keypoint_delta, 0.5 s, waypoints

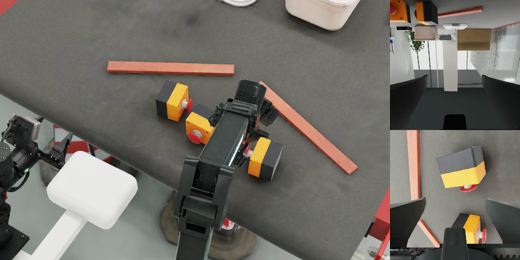R 143 1209 844, 23 89 38, -58 44 -68, 84. L -328 1154 833, 51 12 85, -86 0 52, 84. Camera 1350, 0 81 58, 100 0 0

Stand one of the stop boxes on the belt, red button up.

R498513530497525474520499445 L500500500
